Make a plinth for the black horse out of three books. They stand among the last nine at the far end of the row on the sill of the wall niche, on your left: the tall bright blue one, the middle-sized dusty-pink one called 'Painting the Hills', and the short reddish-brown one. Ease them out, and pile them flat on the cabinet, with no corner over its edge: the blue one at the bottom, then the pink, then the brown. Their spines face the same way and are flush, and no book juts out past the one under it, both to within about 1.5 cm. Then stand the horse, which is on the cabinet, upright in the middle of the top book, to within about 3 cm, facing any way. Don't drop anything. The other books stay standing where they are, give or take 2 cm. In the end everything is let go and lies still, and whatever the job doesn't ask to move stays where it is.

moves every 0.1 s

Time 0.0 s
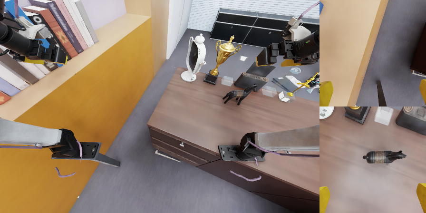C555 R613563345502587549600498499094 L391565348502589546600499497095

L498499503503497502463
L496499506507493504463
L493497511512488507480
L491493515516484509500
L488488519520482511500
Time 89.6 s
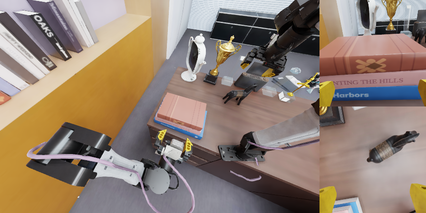C555 R611578353512595527582506443080 L520610289538499593593502462091

R500523504493532497500 L492493498
R502523503494532496500 L492493498
R501522503495532494500 L492493498
R501521502496532493500 L492493498
R501522502496532492500 L492493498
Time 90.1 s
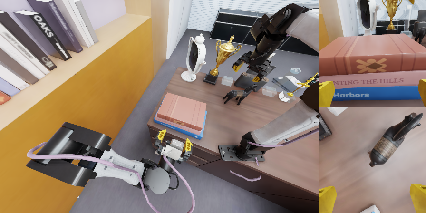C555 R608587357522596515558500418080 L520610289537499593593502463091

R501521501497532491500 L492493498
R502520501499531489500 L492493498
R501518501500531488500 L494492499
R501517501502529487500 L497491499
R502516500502527487500 L499493498
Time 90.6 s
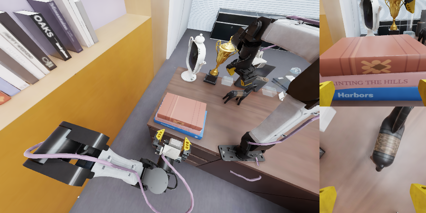C555 R605596360534594506527496404080 L518609290536499593593502465091

R504511499502522488500 L499496498
R504509498502519489500 L499498498
R505507497501516489500 L500497498
R504507497500514489500 L500498498
R504507497500513489500 L500498498
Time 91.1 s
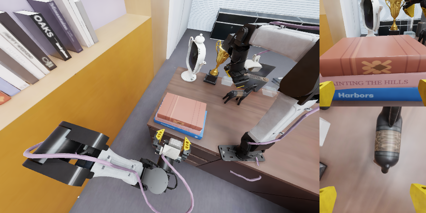C555 R604600362542591502506499400080 L518609290535499594594502465091

R504504496499509491500 L500498498
R505502495499508491500 L500498498
R505502495499508491500 L500498498
R505501495498506492500 L500498499
R505501495497504493500 L500498499
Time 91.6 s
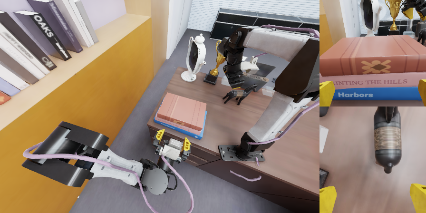C555 R604602362545589500496502400080 L518608289536499593593502464091

R506498494496502493500 L500498500
R506497494496501494500
R505497493496500494500
R505498493495500494500
R505498493495500494500
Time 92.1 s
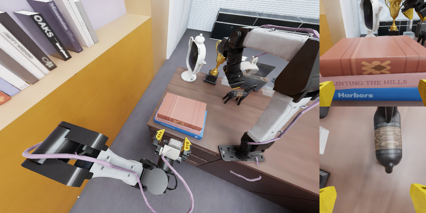C555 R604602363546589500495503400080 L518608289536499593593502464091

R506498493495500494500
R506498493495500494500
R506498493495500494500
R506499493495500494500
R505498493495500494500
R505499493495500494500
R509503489495499494506
R514507484495498494506
R519514479495498494500
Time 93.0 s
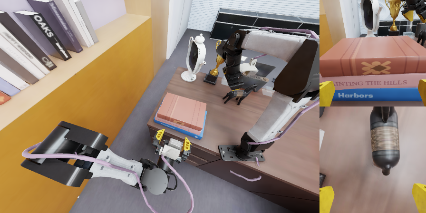C555 R604605361547588497495500400085 L518608289536499593593502464091

R522515479498497495500
R524514486500498496500
R525515494501498496500
R525519499501498495500
R522520499500498495500
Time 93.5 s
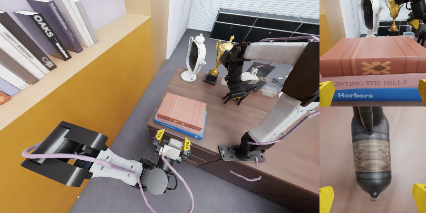C555 R611615356547588496495499400085 L518608289536499593593502464091

R518513499500498495500
R517509500501498496500
R516508499500498496500
R516508496499498495500
R514506496499498495500
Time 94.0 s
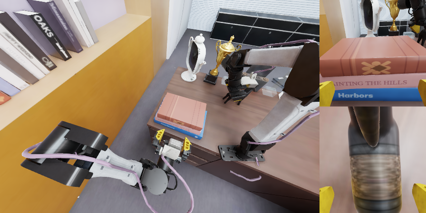C555 R614620357546589499496501400085 L518608289536499593593502464091

R513505496498498495500
R512502495498499495500
R512502495498499495500
R512504493497499495500
R513505492496499495500
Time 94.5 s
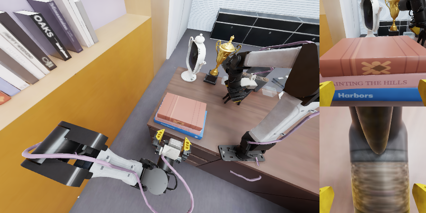C555 R616623357547588500496502400085 L518608289536499593593502464091

R512503493496499495500
R511502493496499496500
R509502492496500496500
R509502491496500496500
R508502491496500497500
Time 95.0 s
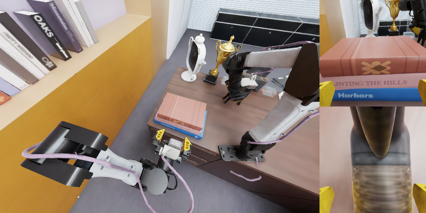C555 R617623358548588501497503400085 L518608289536499593593502464091

R508502491496500497500
R508502491496500497500
R507502491495500497500
R507502491495500497500
R507502491495500497500
R507502491495500497500
R507502491495500497500
R507502491495500497500
R507502491495499497500
R505502491496499497500
R503502493496499498500
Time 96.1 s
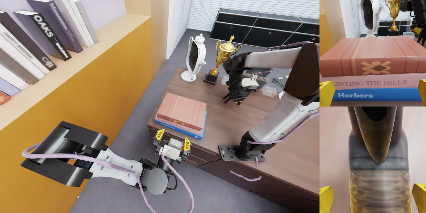C555 R618623357550587500497501400085 L518608289536499593593502464091

R502501494
R501501495
R501501495
R501501495
R501501495
R501501496
R501501496
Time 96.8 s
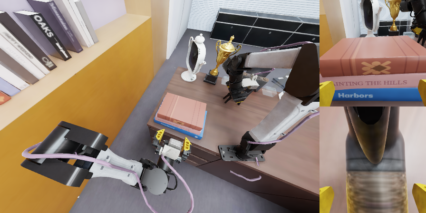C555 R618623356550587499498500400085 L518608289536499593593502464091

R501501497
R501501498
R500501498
R500501498
R500501498
R500501498
R500501498
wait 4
R500501500500501500460
R499501500500501500460
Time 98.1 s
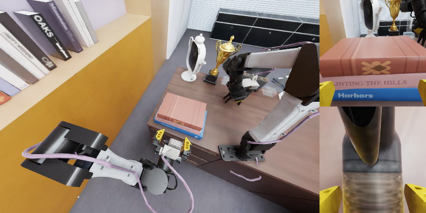C555 R619623355550586498498499400057 L518608289536499593593502464091

R499501500500501500460
R499501501500500501460
R499501500500501501460
R499501501501501501460
R499488501
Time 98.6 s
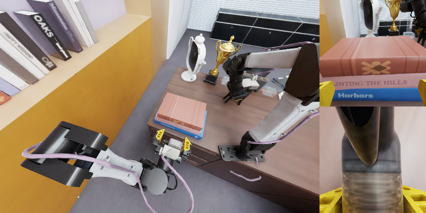C555 R619623355550586498498499400047 L518608289536499593593502464091

R499475500
R497459500501499501490
R494444504503496500490
R485442506505489499490
R477445503506483499490
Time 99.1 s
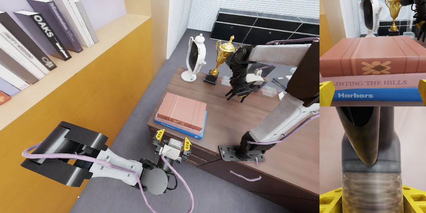C555 R617614354549587496501496400047 L518608289536499593593502464091

R468452499504476499490
R464457499504473499490
R464460500505472499490
R464461500506471500490
R464462499506471500490
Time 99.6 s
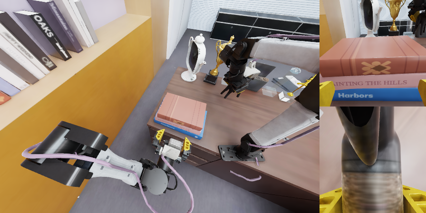C555 R603603352547588512533495406047 L518608289536499593593502464091

R464464498505471500490
R463466496505471500490
R462467496505471501490
R462466496506471502490
R462465496507472502490
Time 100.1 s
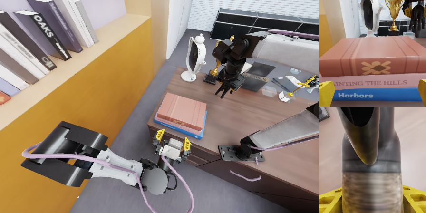C555 R589597348540588525564493423047 L518608289536499593593502464091

R461465495507472503490
R460465495508471503490
R459465495508471504490
R459464496509471505490
R459465495509471506490
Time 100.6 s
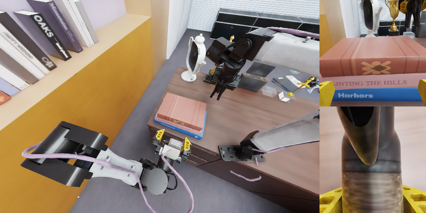C555 R576592343530589535587491451047 L518608289536499593593502464091

R458466494509471507490
R457466493509471507490
R456466493509471508490
R456467492509471508490
R456468491509471509490
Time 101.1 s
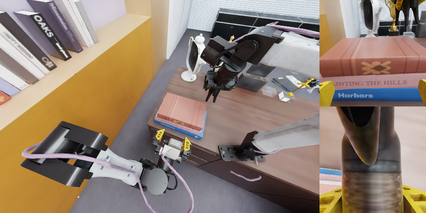C555 R563589336516590540598489484047 L518608289536499593593502464091

R455469490509471510490
R453469490509471511490
R452469490509471512490
R452469489508471513490
R452470488508471514490
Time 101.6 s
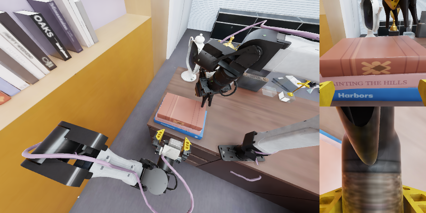C555 R552588329502592540598489519047 L518608289536499593593502464091

R451469487508470515490
R451470485508470516490
R451472484508470516490
R454477485507472515490
R457483486507475515490
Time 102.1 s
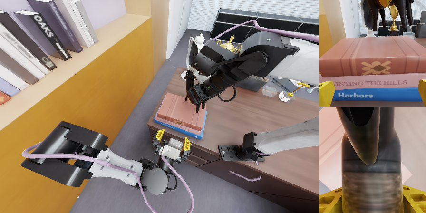C555 R541588321486592536586493550047 L518608289536499593593502464091

R466492492506482514490
R472495497506488514490
R475493501507492515490
R475486504507494516490
R474482504508495517490
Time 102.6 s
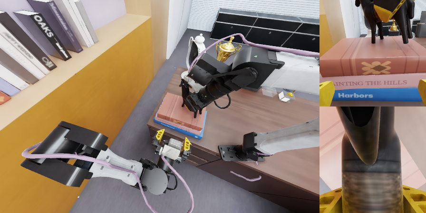C555 R539595319483593534580493559047 L518608289536499593593502464091

R474484504507496516490
R476486504506496515490
R477489504506497514490
R477490503505497513490
R478492503504497512490
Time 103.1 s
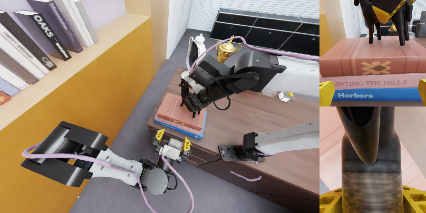C555 R538595319479591536580495559047 L518608289536499593593502464091

R478494503504497511490
R479494502504497510490
R480493502503497509490
R481493501503497509490
R481493501502497509490
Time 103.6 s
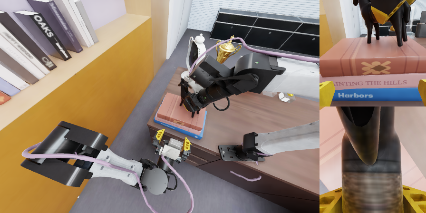C555 R537596320478590537580495559047 L518608289536499593593502464091

R481493501502497509490
R482493501502497508490
R482493501502497508490
R482493501502497508490
R482493501502497508490
R482493501502497508490
R482493501502497508490
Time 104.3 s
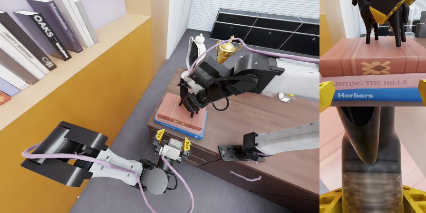C555 R536596320476590537580496560047 L518608289536499593593502464091

R484493501502497507490
R488492501502498506490
R491492502502498505490
R492492502502499505490
R492492502502499505490
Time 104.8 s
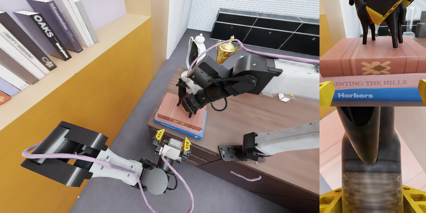C555 R535596320474589537579498561047 L518608289536499593593502464091

R492492502502499504490
R493492502502499504490
R493492502502499504490
R493492502502499504490
R493492502502499504490
R493492502502499504490
R493492502502499504490
R494492502502500504490
R495492502502500503490
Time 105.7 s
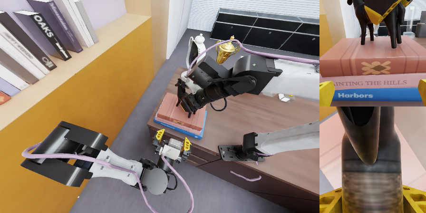C555 R534596319472589536578499562047 L518608289536499593593502464091

R497493503502501503490
R497493503502501503490
R497493503502501503490
R497493503502501503490
R498493503502501503490
R498493503502501502490
R499494503502501502490
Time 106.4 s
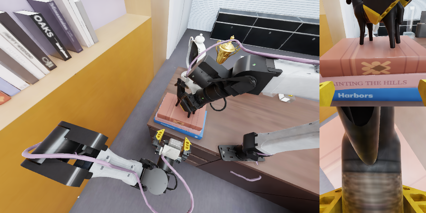C555 R533596319471588537578500562047 L518608289536499593593502464091

R499494502
R499494502
R499494502
R499494503
R499494503
R499494503
R500494503
R500494503
R500497502
R500499502
R500501502
R501502502
R501501502502501501534
R501500502501501501534
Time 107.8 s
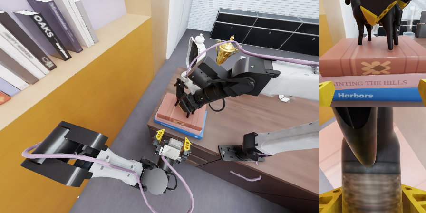C555 R532596320469587538578501562064 L518608289536499593593502464091

R503500501501501500529
R506503499
R508504498499501497500
R509505498499501497500
R509505498499501497500
R512497494499501496500
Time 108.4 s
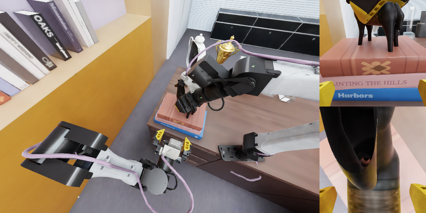C555 R530595321467586539578502562079 L518608289536499593593502464091

R515489491499501496500
R518477487499501496500
R521467484499501497500
R525460481499502496500
R530459479498503495500
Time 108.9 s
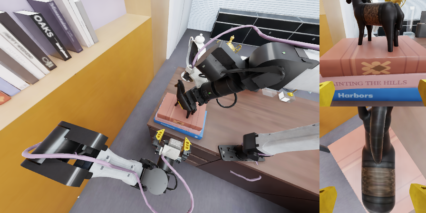C555 R532582317464584540577503564079 L518608289536499593593502464091

R533459477497503493500
R536460476496503492500
R535469479496503491500
R533480482496503490500
R529497489496504489500
